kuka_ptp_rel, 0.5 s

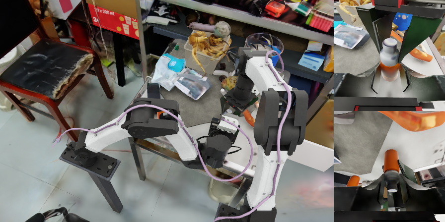R joints 23 116 98 -72 0 50, 324 -121 92, 0 -1 -100, -45 -89 1, 37. L joints -71 138 71 66 -74 -1, 313 -118 55, 100 5 0, 5 -100 0, 44. Camera -251 -122 854, 53 23 -81, 39 -92 0

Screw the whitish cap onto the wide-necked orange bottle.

R: PTP_REL {A1 -0.43, A2 -6.97, A3 -9.27, A4 1.92, A5 0.22, A6 45.09}
R: GRIP(29.2)
L: PTP_REL {A1 -0.01, A2 0.00, A3 -0.07, A4 0.26, A5 -0.06, A6 -0.11}
L: GRIP(0.0)
